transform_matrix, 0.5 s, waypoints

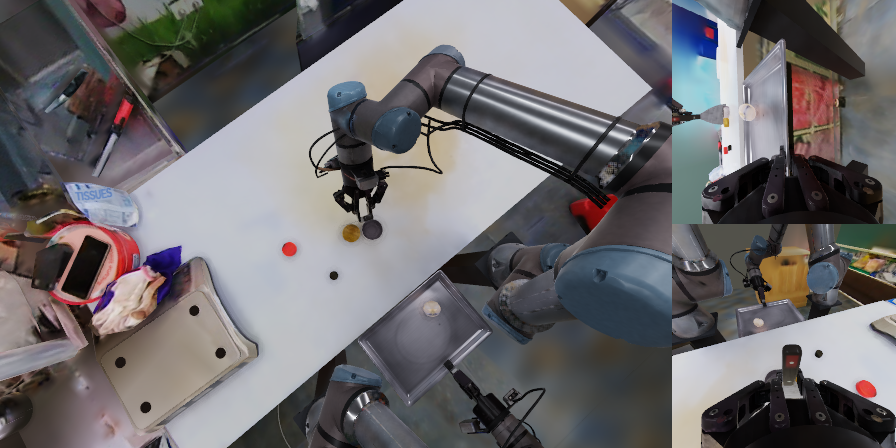R 399 -71 161, -59 24 -77, 36 93 2, 26. L -104 -13 -18, 80 1 -60, -60 0 -80, 7. Camera 332 78 904, 12 -10 -99, -62 -78 0
right matrix: -0.724 0.364 -0.586 0.399 0.273 0.931 0.242 -0.071 0.633 0.015 -0.774 0.161; gripper: 0.026
left matrix: 0.008 -0.595 0.803 -0.104 -1.000 0.000 0.010 -0.013 -0.006 -0.803 -0.595 -0.018; gripper: 0.007

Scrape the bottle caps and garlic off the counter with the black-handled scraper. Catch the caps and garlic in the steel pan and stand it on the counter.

right matrix: -0.750 0.278 -0.600 0.258 0.206 0.960 0.187 -0.019 0.628 0.016 -0.778 0.162; gripper: 0.000
left matrix: 0.008 -0.596 0.803 -0.105 -1.000 0.000 0.010 -0.013 -0.006 -0.803 -0.596 -0.018; gripper: 0.000
